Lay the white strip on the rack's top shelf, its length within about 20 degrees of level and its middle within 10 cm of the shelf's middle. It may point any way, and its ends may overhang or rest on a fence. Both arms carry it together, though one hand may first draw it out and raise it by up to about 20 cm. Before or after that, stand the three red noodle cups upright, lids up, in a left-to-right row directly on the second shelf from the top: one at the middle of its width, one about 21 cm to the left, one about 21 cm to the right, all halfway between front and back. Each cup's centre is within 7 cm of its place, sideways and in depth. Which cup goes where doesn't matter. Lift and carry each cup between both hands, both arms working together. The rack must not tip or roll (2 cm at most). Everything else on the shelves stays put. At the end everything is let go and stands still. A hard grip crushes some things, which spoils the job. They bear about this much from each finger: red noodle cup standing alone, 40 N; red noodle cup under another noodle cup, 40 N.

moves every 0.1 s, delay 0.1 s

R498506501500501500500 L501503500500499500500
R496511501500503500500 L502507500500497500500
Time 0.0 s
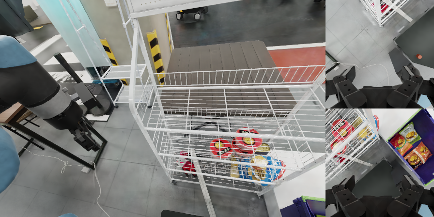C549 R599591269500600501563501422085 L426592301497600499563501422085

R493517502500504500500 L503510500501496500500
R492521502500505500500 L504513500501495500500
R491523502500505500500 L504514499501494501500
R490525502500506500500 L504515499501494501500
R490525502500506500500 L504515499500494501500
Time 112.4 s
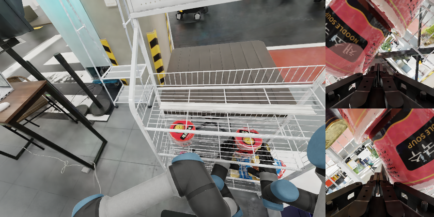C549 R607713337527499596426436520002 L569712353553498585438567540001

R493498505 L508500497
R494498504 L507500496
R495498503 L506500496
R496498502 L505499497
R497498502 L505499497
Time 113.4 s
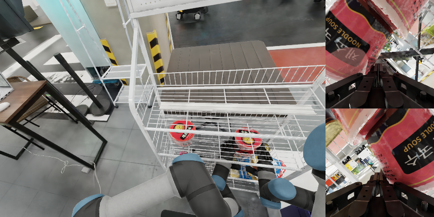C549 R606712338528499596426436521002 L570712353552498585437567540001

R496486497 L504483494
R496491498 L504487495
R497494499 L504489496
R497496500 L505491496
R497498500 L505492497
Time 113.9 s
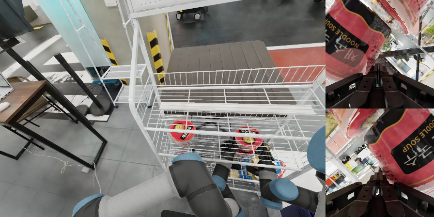C549 R605708338528498596426436521002 L570710352552499585437567540001

R497498500 L505493497
R497498500 L505493497
R497498500 L505493497
R497498500 L505493497
R497499500 L505493497
R497499500 L505493497
R497499500 L505493497
R497499500 L505493497
R497499500 L505493497
R494499494500500501498 L502493493499502499499
R491499489500502501498 L500493489499504499499
R489499484 L498493486499505499499
R487499481500504500498 L497493484500506499499
R486499479500504500498 L496494482500506499499
R486499478500505500498 L496494482500506499499
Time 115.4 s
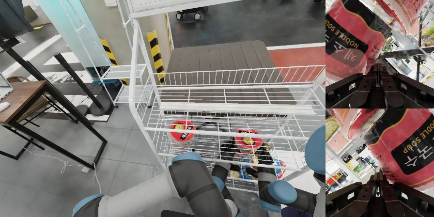C549 R604708335530499595427436523002 L569710350555499584438567541001

R485499478500505500498 L495494481500506499499
R485500478500505500498 L495494481500506499499
R488500482500503500498 L497493485501505499499
R488500482500503500498 L497493484501505498499
R487501481500503500498 L497493484501505498499
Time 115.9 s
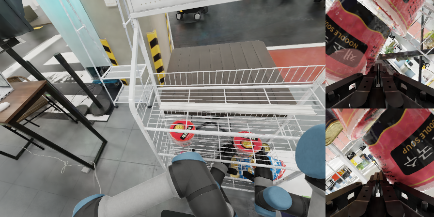C549 R600708329536498593428436526002 L566710345559500581440567544001

R486501480500504500498 L497493483500506499499
R486501478499504500498 L496493482500506499499
R485501478499504500498 L496493482500506499499
R485501477499504500498 L496493481500506499499
R485501477500504500498 L496493481500506499499
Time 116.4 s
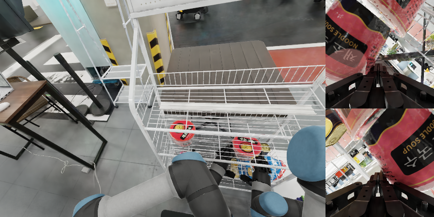C549 R597708323540499592429436530002 L564710341563500578442567547001

R485501477500504500498 L496494481500506499499
R488501482500503500498 L498494484501505499499
R488501482500503500498 L498493484501505499499
R488501482499503500498 L498493483501505499499
R487501480499504500498 L497493482500505499499
